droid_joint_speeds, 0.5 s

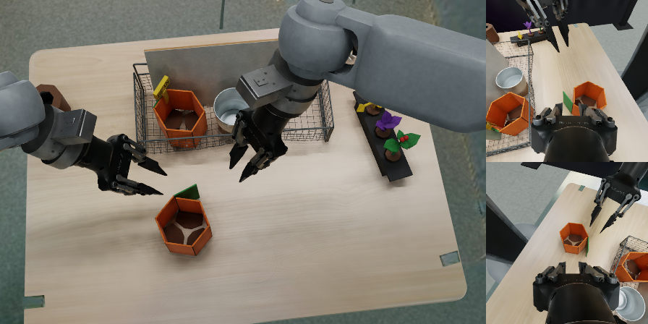R joints 2 63 -59 85 16 -22 -70, 396 23 179, -27 39 -88, 89 46 -7, 26. L joints -25 -41 108 -85 -48 -14 44, 406 154 132, -15 -60 -79, -97 25 0, 33. Camera 100 46 1077, 33 -4 -94, -11 -99 0

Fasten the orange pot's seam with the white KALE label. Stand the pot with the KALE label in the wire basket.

[0.13, -0.18, -0.02, -0.01, 0.14, -0.25, 0.12, 0.74, 0.00, 0.00, 0.00, 0.00, 0.00, 0.00, 0.00, 0.67]
